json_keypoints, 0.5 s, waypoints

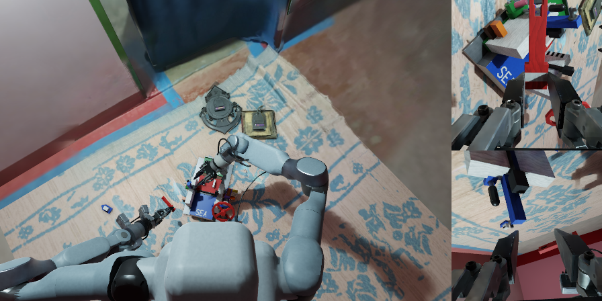R 382 117 230, -40 68 -62, -92 -33 22, 37. L 255 229 222, 52 -51 -68, 45 -51 73, 21. Camera 48 -24 1555, 35 0 -94, 0 -100 0
{"right": {"points": [429.6, 36.3, 304.6, 408.3, 127.0, 223.7, 355.8, 108.0, 236.4]}, "left": {"points": [192.3, 290.2, 304.1, 264.4, 218.3, 237.4, 246.1, 239.3, 207.4]}}

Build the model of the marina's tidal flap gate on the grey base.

{"right": {"points": [355.9, 31.2, 342.9, 305.3, 130.5, 289.8, 265.9, 114.5, 328.6]}, "left": {"points": [168.5, 295.6, 308.4, 224.8, 197.5, 267.2, 226.1, 207.5, 250.0]}}
